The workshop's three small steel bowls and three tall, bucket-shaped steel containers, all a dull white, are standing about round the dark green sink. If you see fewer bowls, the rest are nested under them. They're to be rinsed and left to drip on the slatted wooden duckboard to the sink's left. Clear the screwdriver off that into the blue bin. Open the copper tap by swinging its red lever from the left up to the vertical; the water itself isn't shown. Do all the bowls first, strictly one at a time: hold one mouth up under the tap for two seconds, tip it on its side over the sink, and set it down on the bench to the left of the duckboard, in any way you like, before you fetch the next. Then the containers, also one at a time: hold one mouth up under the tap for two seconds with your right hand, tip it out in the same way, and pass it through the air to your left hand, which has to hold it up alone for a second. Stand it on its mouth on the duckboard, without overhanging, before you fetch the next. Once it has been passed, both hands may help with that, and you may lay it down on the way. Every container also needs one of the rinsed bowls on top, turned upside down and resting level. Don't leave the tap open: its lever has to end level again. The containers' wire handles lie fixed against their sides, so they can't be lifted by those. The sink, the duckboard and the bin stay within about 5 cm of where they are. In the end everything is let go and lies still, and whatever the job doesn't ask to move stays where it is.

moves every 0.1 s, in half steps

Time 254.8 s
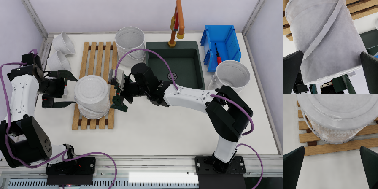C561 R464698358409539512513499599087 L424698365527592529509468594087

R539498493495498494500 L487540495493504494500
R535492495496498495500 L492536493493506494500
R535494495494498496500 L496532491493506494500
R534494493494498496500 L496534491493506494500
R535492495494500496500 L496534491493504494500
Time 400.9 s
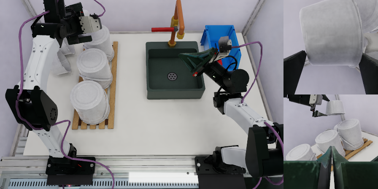C561 R531651375425466557548531582000 L430662425525557578516577439077

R491530462499500494500 L532496556518522544490
R491536471495498494500 L524494548519516537490
R491544484489498496500 L515498537518510529490
R493550494485498496500 L508496532518504520490
R492552497483498497500 L504496527518500516490
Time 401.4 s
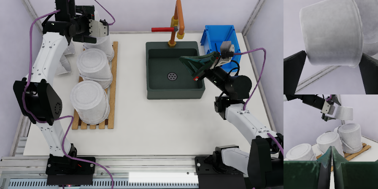C561 R531648369425463554549522584000 L436666432527558577491581442077

R492548497486498498500 L502504523515498513490
R491548495486498498500 L502516519511498510490
R491548495484498499500 L503520516509498509490
R493544494486498498500 L503520516509496509490
R494542496486498498500 L504518518509496509490
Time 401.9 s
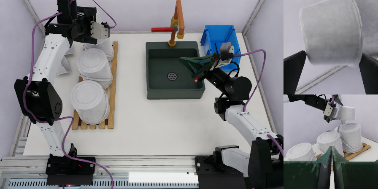C561 R530648368424462553549521585000 L437668434527557578487582444077

R495542498486498498500 L503514516508496507490
R494546501484498499500 L502512514508496507490
R494548501482498499500 L499508512507494506490
R494548501482498499500 L498506510507494506490
R494546501482498499500 L497504508506494504490
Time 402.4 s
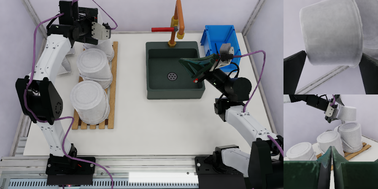C561 R530649368424463553549521585000 L437669435527556578485583445077

R495538503484498499500 L497506508506494504490
R497524503488500499500 L498504505504494505490
R497516503491500500500 L498498505505494502490
R499512503 L497492503
R501506502 L496494502
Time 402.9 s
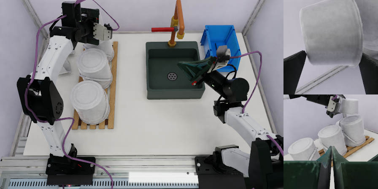C561 R529654368423467555548526584000 L437670436524555580485584447077

L497496499
L498496496
L498496496
L499496498
L499496498
L501496497
L501496497
L505508497
L508516498500498500490
L509522500
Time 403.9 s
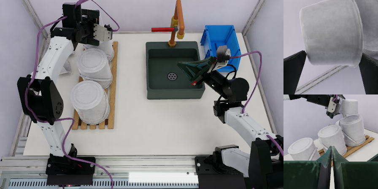C561 R529654368423467555549526583000 L437672436523555580485583447077

L509518500501496502490
L511512504
L506506504
L504510505
L502514504
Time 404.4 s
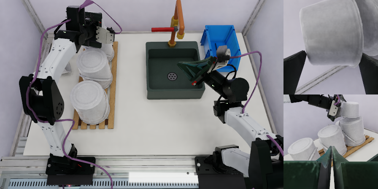C561 R530654368423467555549526583000 L439675436522556580485583447077

L499514503
L501510502
hold
hold
hold
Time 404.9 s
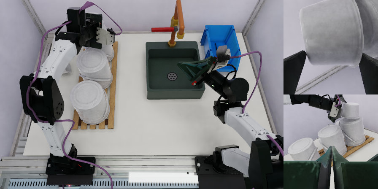C561 R530654368423467555549526583000 L439677436522555581485584447077

hold
L501502497500498500514
L500502496500498500510
L498506492500498500510
L496508486
